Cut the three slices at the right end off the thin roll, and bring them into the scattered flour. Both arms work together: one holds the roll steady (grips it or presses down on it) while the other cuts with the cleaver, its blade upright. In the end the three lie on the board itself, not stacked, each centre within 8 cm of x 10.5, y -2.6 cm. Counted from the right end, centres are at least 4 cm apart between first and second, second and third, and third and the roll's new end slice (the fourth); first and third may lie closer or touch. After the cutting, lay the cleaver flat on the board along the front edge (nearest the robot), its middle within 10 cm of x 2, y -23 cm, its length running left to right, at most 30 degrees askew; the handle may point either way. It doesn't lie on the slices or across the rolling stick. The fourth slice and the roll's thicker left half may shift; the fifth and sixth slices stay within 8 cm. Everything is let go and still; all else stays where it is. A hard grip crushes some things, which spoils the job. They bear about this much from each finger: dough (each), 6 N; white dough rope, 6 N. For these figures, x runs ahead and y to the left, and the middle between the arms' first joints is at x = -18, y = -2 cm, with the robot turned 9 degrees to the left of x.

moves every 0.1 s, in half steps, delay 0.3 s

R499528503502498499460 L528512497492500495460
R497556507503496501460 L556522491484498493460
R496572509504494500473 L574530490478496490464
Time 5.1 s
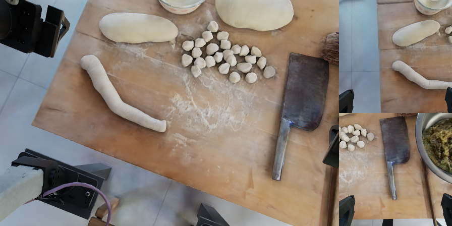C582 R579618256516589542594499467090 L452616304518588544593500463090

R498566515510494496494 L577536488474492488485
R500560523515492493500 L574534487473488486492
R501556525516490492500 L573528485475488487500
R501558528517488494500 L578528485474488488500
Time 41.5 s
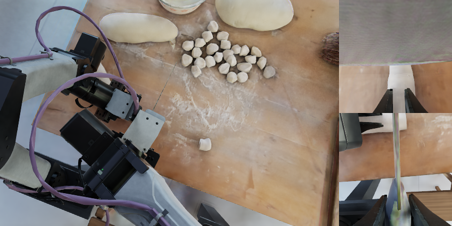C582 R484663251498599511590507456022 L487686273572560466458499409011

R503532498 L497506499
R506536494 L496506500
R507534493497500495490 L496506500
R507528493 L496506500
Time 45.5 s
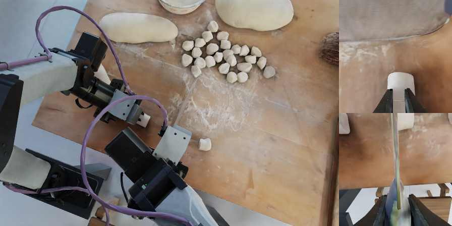C582 R501674243501599510591503459022 L487685272569564466456500410011

R472442515503500508490 L482480509
R449432527506502513490 L496484500
R430438536508506516490 L503490498497500492500
R427450531505506516490 L506494499496498493500
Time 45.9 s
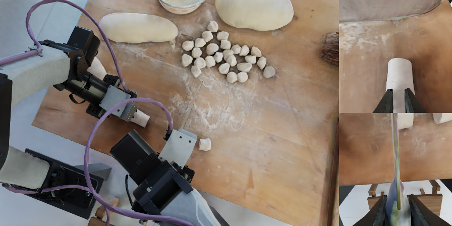C582 R502671242503600509592500460022 L482685275565568467455499411011

R442466520503506512490 L507494500496498493500
R451478516499506510490 L507498500496498493500
R455484514498506508490 L506500501497498492500
R454486517498504508490 L504500500499498494500
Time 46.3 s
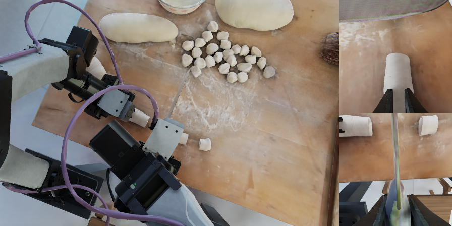C582 R493665248498599514591508459022 L481685275565568466454499411011

R461484513501502509490 L504500500499498494500
R465482512501502509490 L504502500
R467484511501500509490 L503502501
R465486512501500509490 L501504502
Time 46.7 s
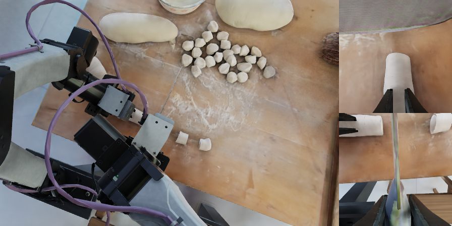C582 R488665250498599513590507457022 L481686275566567466455499411011

R467488511501500509490 L501504502
R465486512501500509490 L501506502
R465486515502500511490 L499506503
R468484513502500511490 L499506503
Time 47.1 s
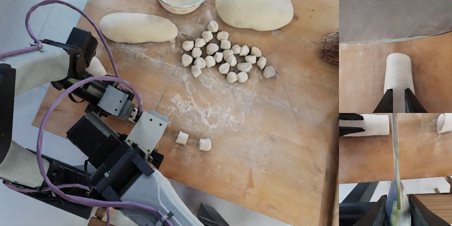C582 R486665250499599512590507457022 L482686275567566466456498410011

R473484510502500511490 L499506503
R476482508501500509490 L499506503
R476482508501500509490 L499506503
R478482506501500509490 L499506503
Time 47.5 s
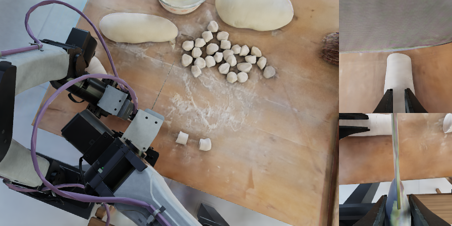C582 R484666251498599512590507457022 L482686275568565465456498410011

R482482504501500509490 L499506503
R485484502501500509490 L499506503
R488490500 L499506503
R493494500 L499506503
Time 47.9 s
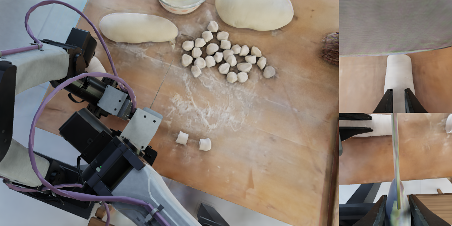C582 R483665252497599513590508457022 L482686275568565465456498410011

R496494500 L499506503
R497494502 L499506503
R498494501 L499506503
R498494501 L499506503
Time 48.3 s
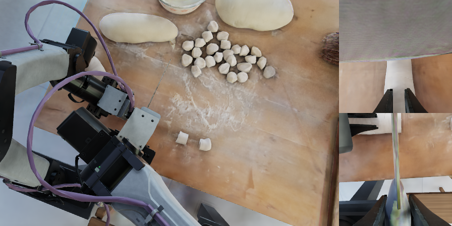C582 R482664252495599512590510457022 L482686275568565465456498410011

R499494503 L499506503
R498494501 L499506503
R498494501 L499506503
R498496501 L499506503
R501496502 L499506503
R501496502 L499506503
R501496502 L499506503
L499506503
L499506503
L499506503
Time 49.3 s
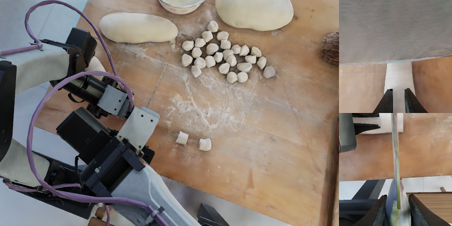C582 R481664252494599513590511457022 L482686275568564465456498410011

L499506503
R498504501 L499506503
R497508502501500497490 L498506504
R493512504 L499506503
R491516505 L498506501
R490520506 L498506501
R490524506 L498506501
R491530505 L498506501
R495534503 L497506502
